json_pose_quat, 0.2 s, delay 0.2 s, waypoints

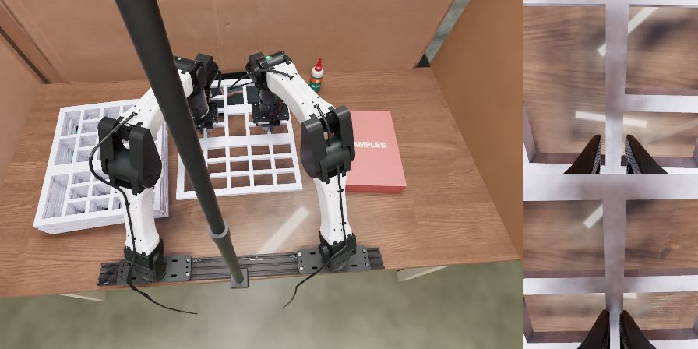R 382 -91 147, 5 0 -100, 3 -100 0, 9. L 380 104 153, 6 1 -100, 3 -100 0, 17. Camera -162 -45 873, 47 -2 -88, -5 -100 -1
{"right": {"position": [0.382, -0.091, 0.147], "rotation": [0.002, 1.000, 0.017, 0.023], "gripper": 0.009}, "left": {"position": [0.380, 0.104, 0.153], "rotation": [0.003, -0.999, -0.017, -0.031], "gripper": 0.017}}

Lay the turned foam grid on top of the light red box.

{"right": {"position": [0.385, -0.091, 0.147], "rotation": [0.004, 1.000, 0.014, 0.028], "gripper": 0.000}, "left": {"position": [0.381, 0.104, 0.153], "rotation": [0.002, -0.999, -0.021, -0.033], "gripper": 0.034}}
